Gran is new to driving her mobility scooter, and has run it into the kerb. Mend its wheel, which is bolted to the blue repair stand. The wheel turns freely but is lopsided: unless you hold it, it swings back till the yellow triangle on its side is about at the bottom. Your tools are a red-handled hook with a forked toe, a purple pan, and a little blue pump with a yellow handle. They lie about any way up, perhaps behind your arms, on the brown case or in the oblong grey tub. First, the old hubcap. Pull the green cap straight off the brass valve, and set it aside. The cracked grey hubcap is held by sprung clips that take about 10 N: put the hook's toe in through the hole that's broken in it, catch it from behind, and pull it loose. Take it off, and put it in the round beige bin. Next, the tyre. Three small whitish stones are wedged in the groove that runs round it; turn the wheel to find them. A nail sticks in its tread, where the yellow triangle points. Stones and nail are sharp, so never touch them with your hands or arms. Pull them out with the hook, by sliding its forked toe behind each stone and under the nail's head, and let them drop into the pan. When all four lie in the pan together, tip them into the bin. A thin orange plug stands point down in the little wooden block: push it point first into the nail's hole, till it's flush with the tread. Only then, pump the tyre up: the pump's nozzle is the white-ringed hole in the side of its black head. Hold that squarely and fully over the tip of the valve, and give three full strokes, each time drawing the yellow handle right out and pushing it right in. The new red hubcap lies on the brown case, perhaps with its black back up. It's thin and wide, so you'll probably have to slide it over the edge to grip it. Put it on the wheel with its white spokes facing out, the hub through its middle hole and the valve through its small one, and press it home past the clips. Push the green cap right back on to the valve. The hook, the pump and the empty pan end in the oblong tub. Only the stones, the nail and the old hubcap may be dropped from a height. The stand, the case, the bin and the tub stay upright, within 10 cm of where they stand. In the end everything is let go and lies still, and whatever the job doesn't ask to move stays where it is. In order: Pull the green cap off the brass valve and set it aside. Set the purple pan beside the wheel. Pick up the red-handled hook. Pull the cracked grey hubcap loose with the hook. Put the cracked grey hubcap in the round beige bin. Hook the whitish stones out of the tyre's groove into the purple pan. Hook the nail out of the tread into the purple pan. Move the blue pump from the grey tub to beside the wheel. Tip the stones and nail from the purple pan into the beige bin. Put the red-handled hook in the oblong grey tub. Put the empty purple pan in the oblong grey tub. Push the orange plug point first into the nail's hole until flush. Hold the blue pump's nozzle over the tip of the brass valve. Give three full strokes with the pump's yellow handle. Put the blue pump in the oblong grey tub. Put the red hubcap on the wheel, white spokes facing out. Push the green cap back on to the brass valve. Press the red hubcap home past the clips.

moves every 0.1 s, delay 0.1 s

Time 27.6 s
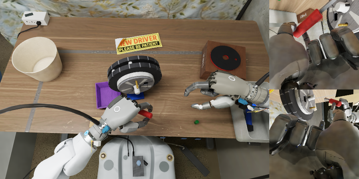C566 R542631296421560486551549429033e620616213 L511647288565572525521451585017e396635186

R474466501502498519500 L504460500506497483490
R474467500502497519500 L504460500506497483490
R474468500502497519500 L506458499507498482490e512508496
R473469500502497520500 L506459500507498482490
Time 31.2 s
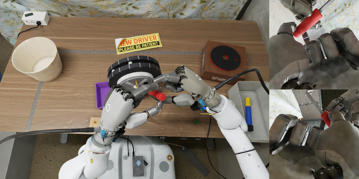C566 R511614294403518486523569431017e595643211 L516606288589515543478432569017e412645184

R500501500499500500485
R500500500500500500485
hold
hold
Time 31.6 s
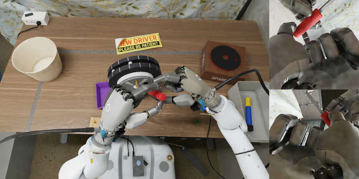C566 R511614294403518486523569431017e595643211 L516606288589515543478432569017e412645184

hold
hold
L500500500500500500519
L500500500500500500519
L500500500500500500512
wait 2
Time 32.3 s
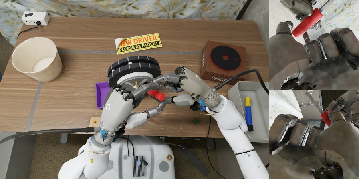C566 R511614294403519486523569431017e595643211 L516606288589515543478432569030e412645184

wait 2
L492498497
L486497494
L485499493
L492501495
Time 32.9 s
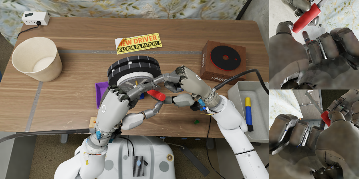C566 R511614294403518486523569431017e595644211 L512605287589514543478431569030e410643183

L493501496500499500506
L492501496500500500506
L492501496
L493501497
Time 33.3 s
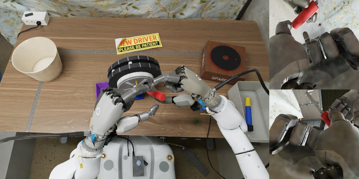C566 R511614294403518486523569431017e595644211 L509604285589514543478431569035e407641180

L493500497
L493500497
L494500497
L497501498
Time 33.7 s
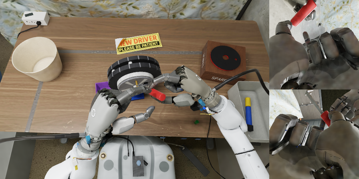C566 R511614294403518486523569431017e595644211 L507604284589514543478431569035e405640179

hold
hold
hold
R500506499504500496490 L491511506495499501500
R500512499508501492490 L482522513490497501500
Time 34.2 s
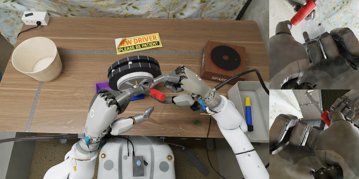C566 R511614294403520486524570432017e595644211 L506605284589515543477432570035e404639178

R501512501509501492490 L481526515489497502500
R502510502510501492490 L481527514488497502494
R502512502511501491490 L479528515488497502493
R503510502510501492490 L480526514489497502500
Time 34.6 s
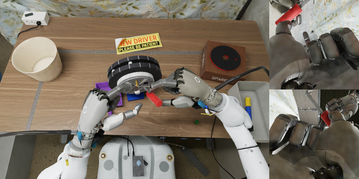C566 R511620293407535491533575443017e594643214 L497615290587523543475445580031e401635175

R502510502509501492490 L480527515489497503500
R502512501510501491490 L479527515488498502500
R502511501510501492490 L479526515489498502500
R502510501510501492490 L479526515489497503493
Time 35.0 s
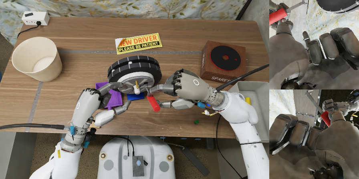C566 R511626293412547498542578454017e593644217 L489625296586531541474458587031e398632173

R502511501510501492490e502498505 L479527515488497503493
R502510501510501492490e503497504 L480525514489497502500
R502510500510501492490 L479525515489497502500
R501510500510501492490 L478527516488497502500
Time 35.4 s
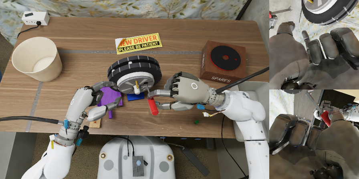C566 R512631293418557506552578464017e594643219 L481635302583540538471473592023e397630173

R501509500510500492490 L479525515489497502500
R502511499511500490490e516490499 L483526516490498502500
R502514499513501489490 L486528519489498502500
R502510499509501492490 L490520515493498502500
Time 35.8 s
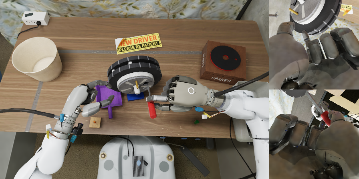C566 R512637293427566517562575476017e597641219 L474646308581547533469488594023e396630175

R501509498510500492490e506497495 L504511512
R501515499513500489490e506497493 L516512512
R501517498514501488490 L513508508
R501516498515501488490 L505502504
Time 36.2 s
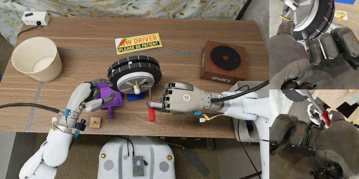C566 R513643293437572529573568488017e598640216 L477650312581549533468489594023e397633179

R500515497515501488490e506498485
R500515497515501488490e513493483
R501518495514500487490
R500519494514500487490
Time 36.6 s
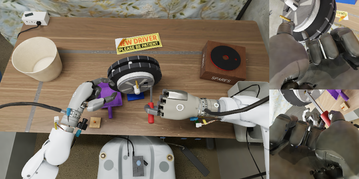C566 R513649293449574544582557499017e600640211 L477650312581549533468489594023e397634180

R499518496515500487490e520484479
R499518495514500488490e523480478
R500522492513500486490
R499522491513500487490
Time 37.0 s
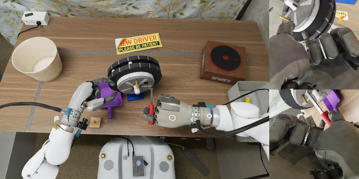C566 R514657294466570563593537508017e606635203 L477650313581549533468489594023e397634180

R497520492514499488490
R497520492514499487490
R496518498512499489490
R495515504509499492490
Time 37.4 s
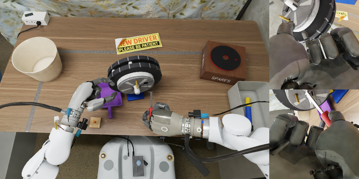C566 R514665294478560577597517514017e608633197 L477650313581549533468489594023e397634180

R496511505506500494490
R495504505502500497490
R495500507
R497499510e502499512
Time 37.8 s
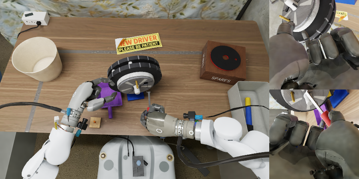C566 R513667297482558580598512514017e609632198 L477650313581549533468489594023e397634180

R498500509e503498510
R499501508
R499501508
R499500508
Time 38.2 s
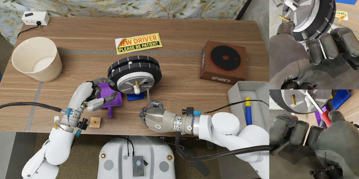C566 R512667300482558580598512514017e609632202 L477650313581549533468489594023e397634180

R499500506
R499500502
hold
hold
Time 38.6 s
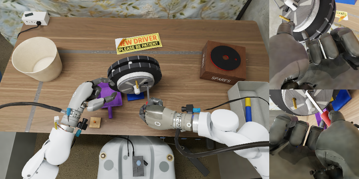C566 R512667302482558580598511514017e608633204 L477650313581549533468489594023e397634180

hold
R499501503501499500490
R499501507501499499490
R500500506
R500501506
R499503506
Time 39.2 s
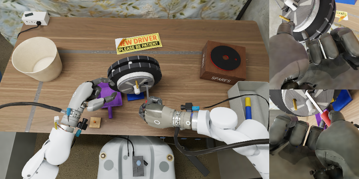C566 R512668303482557580598511515017e608633206 L477650313581549533468489594023e397634180

R499503505
R499502505
R499503506
R499502506
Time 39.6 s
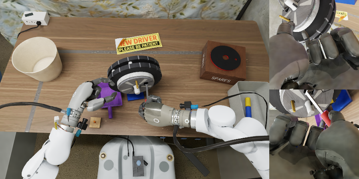C566 R512669305482557580598510515017e608633207 L477650313581549533468489594023e397634180

R499500503
hold
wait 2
R499502505
R499505509
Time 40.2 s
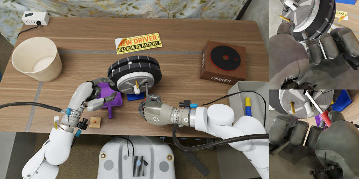C566 R511669307482557580598510515017e607634210 L477650313581549533468489594023e397634180

R499502507494499499490
R500497502488499498490
R501489504485499497490
R501488503483498497490
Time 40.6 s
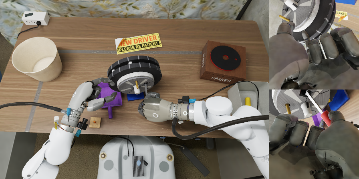C566 R511670306482570569598511515017e604634220 L477650313581549533468489594023e397634180

R502488503483498497490e494487551
R501488503484498497490e497482548
R503493499492498498490
R502497495
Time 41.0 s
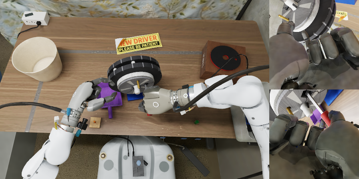C566 R512667306483583554598511515017e602631234 L477650313581549533468489594023e397634180

R502500490
R502501487e519484493
R502502486e524479493
R504505484498499498490
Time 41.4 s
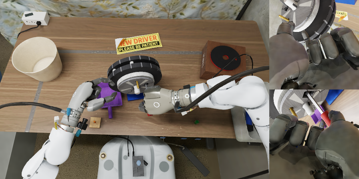C566 R512665305483582555598511514017e606628233 L477650313581549533468489594023e397634180

R502507482497498498490
R502504489e514485496
R502502491e518480496
R504503492
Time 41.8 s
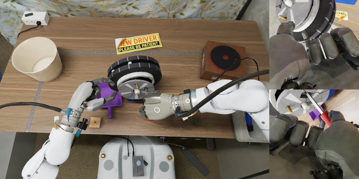C566 R512666300483583553598511515017e611623231 L477650313581549533468489594023e397634180

R503502494
R501501497
hold
hold
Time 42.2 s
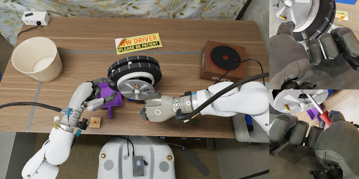C566 R513666299483583553598510515017e613621230 L477650313581549533468489594023e397634180

R498501500504505499490
R495502501507509499490
R492504497508510500490
R492505497508511500490
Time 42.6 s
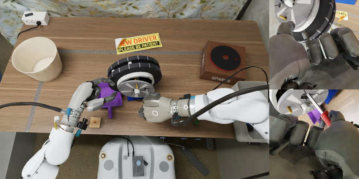C566 R512666300489579560599508507017e613623226 L477650313581549533468489594023e397634180

R492505496508511500490
R491504496508510500490e498509477
R490504496508510500490e495510478
R490505495507510499490
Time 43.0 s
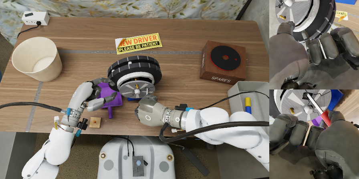C566 R509667302502569572599508490017e612627215 L477650313581549533468489594023e397634180

R492501489503506500490
R494495485
R497492488
R499492490
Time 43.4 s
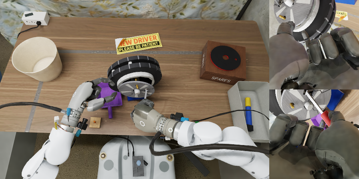C566 R507666297506567574599508485017e611630210 L477650313581549533468489594023e397634180

R500494491
R500496492
R501497493
R501497493
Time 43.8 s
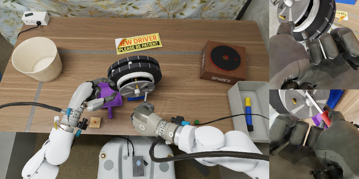C566 R507665294506567574599508485017e612629209 L477650313581549533468489594023e397634180

R501498496
R501500498
hold
hold
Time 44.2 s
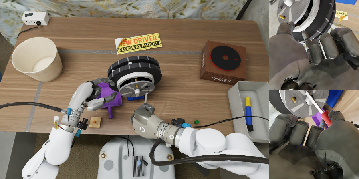C566 R507664293506567574599508485017e613628207 L477650313581549533468489594023e397634180

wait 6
R506505501
R513510502
R519515503
R520517502
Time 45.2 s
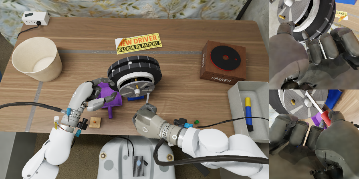C566 R510667294505567574599509486017e614626205 L477650313581549533468489594023e397634180

R516514505
R511511507
R505505510
R501501512
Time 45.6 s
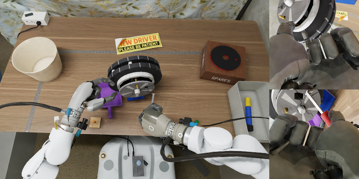C566 R515671296506567574599508485017e616624204 L477650313581549533468489594023e397634180

R499500511
R499500510
R499500507
R498500507
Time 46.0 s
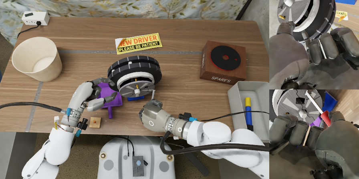C566 R515670300506567574599508485017e615625206 L477650313581549533468489594023e397634180

R498501507
R499500508
R500500505
R500500502
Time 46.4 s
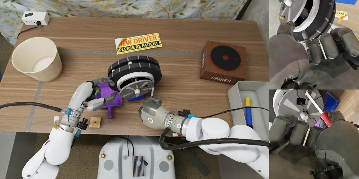C566 R514670302506567574599508485017e614626209 L477650313581549533468489594023e397634180

hold
hold
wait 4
R503500488 L500505499502494495500
R506500475 L500509498504487491500
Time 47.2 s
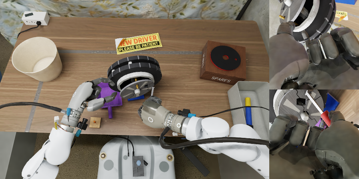C566 R514670302506567574599508485017e615625208 L477650313580548535466488593023e399635179

R519498475 L503516495504486489500
R531495482 L504516494504487489500
R526496492 L503512495502492493500
R526496495 L506512497501493493500
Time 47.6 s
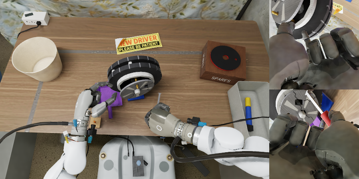C566 R523668295506567574599508485017e620616197 L477654312577533554447488584023e411640174

R529493495 L506510499503490492500
R528495497 L508510499502492493500
R525497497 L510507501501497497500
R521496497 L510504503
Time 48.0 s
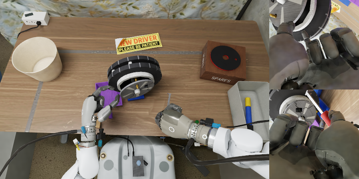C566 R532666293505567574599508486017e621611190 L479658312573526563437489577023e418644173

R519496499 L509502503
R516497499 L507501503
R513497499 L506501502
R510498499 L505501502
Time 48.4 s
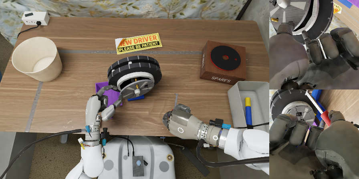C566 R538664292505567574599508485017e621610185 L482658313573525563438489577023e420645175

R506499500 L503501501
R503500500 L504501502500500500495
L506502502500500500495
L507502502
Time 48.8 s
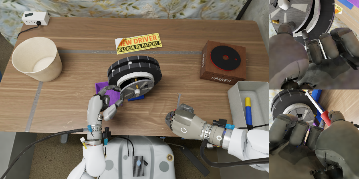C566 R539664292506567574599508485017e621610184 L483659314573525563438489577020e421646175

L507502502
L504501502
hold
L500500500500500500483
